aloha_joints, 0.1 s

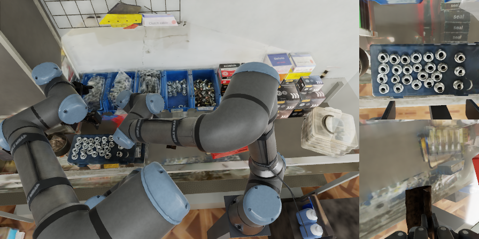R joints -28 -114 -100 -87 83 77, 358 37 53, -13 -51 -85, -20 -83 53, 9. L joints -53 -66 -124 -80 90 39, 330 361 218, 0 0 -100, -3 -100 0, 87. Camera -133 5 964, 54 -3 -84, -6 -100 -1
[-0.916, -1.157, -2.156, -1.403, 1.574, 0.677, 0.99, -0.491, -1.986, -1.754, -1.512, 1.443, 1.345, 0.10]

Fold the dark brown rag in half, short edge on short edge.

[-0.916, -1.157, -2.156, -1.403, 1.574, 0.677, 1.00, -0.485, -2.015, -1.734, -1.506, 1.446, 1.350, 0.00]
